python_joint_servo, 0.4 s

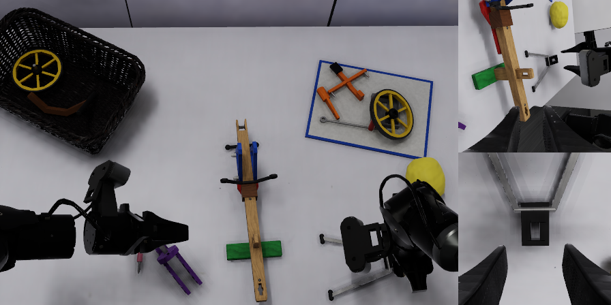R joints 23 95 -46 -17 51 -64, 241 -259 64, 1 -22 -98, 100 9 -1, 42. L joints -2 86 -34 -76 60 57, 244 92 156, 14 -85 -51, -15 -52 84, 18. Camera 28 14 931, 40 0 -92, 1 -100 0
right.servo_j([0.409, 1.655, -0.800, -0.305, 0.892, -1.116])
right.gripper.move(0.042)
left.servo_j([-0.043, 1.493, -0.589, -1.320, 1.050, 0.999])
left.gripper.move(0.018)

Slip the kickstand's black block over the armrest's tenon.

right.servo_j([0.389, 1.715, -0.749, -0.336, 0.780, -1.087])
